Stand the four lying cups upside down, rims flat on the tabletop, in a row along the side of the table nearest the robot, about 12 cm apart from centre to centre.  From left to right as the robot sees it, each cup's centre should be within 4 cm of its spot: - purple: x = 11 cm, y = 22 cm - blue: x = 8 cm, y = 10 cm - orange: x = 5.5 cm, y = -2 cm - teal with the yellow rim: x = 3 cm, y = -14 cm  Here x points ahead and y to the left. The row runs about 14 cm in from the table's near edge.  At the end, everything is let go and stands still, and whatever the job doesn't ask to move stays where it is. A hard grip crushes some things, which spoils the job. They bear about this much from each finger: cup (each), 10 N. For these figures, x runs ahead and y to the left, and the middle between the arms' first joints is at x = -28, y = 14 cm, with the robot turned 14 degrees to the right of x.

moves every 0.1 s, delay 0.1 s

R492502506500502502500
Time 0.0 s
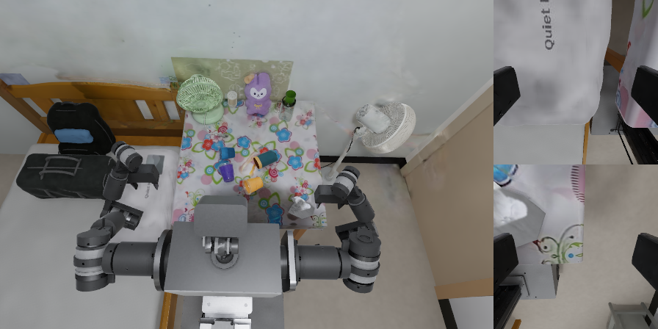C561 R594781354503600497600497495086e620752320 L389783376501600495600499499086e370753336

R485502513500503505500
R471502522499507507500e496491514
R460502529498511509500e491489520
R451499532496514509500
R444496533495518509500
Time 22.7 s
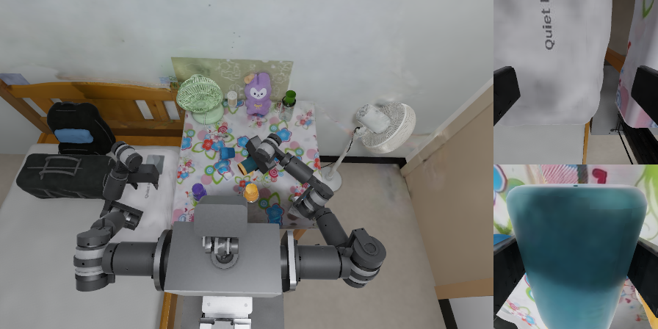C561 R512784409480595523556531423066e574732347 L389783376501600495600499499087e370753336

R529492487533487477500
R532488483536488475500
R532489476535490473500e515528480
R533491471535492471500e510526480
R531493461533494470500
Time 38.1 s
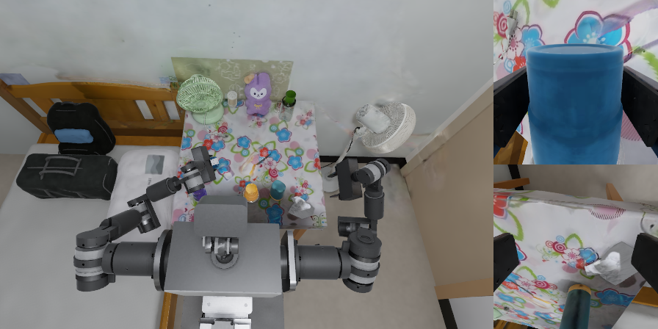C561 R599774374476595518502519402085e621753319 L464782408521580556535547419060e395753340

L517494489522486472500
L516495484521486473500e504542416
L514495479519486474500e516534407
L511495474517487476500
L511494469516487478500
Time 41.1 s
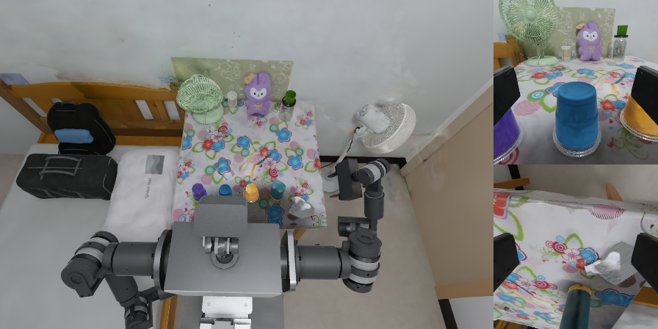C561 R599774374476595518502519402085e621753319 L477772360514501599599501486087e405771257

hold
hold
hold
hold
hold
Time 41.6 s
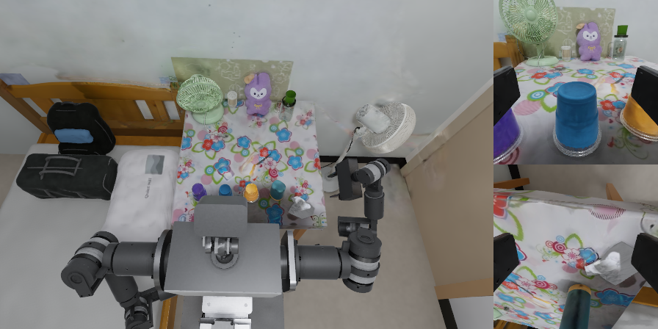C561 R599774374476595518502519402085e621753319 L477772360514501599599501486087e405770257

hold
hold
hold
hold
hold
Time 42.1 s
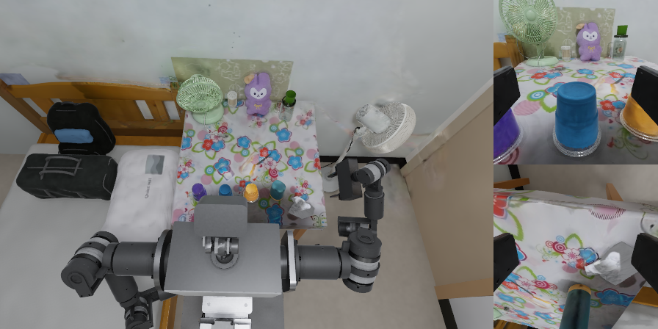C561 R599774374476595518502519402085e621753319 L477772360514501599599501486087e405770257

hold
hold
hold
hold
hold
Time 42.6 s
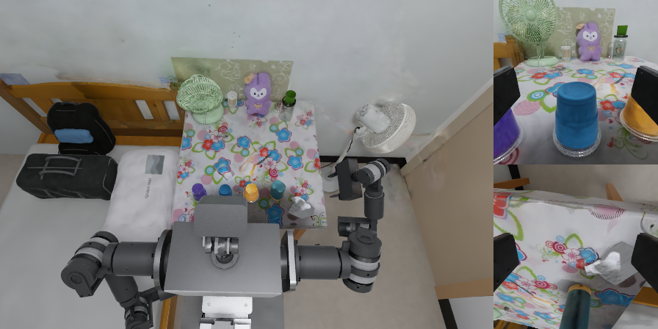C561 R599774374476595518502519402085e621753319 L477772360514501599599501486087e405770257

done
